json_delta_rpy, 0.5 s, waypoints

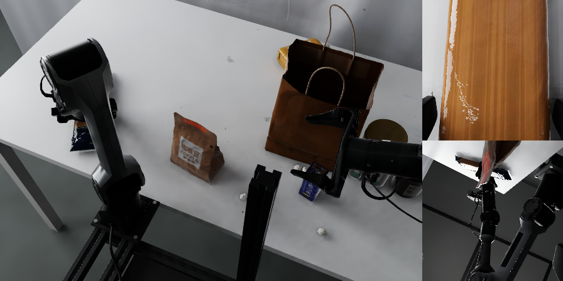R 162 -40 270, 4 93 -37, -92 -10 -37, 100. L 203 540 21, 43 27 -86, 52 -85 -1, 99. Camera -323 -75 933, 52 25 -82, 43 -90 -1

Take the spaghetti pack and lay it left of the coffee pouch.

{"right": {"position": {"x": -0.2, "y": 0.1, "z": 0.0}}, "left": {"position": {"x": -1.9, "y": -4.3, "z": 29.4}, "rotation": {"roll": -0.9, "pitch": -0.2, "yaw": -0.3}, "grip": 1.00}}
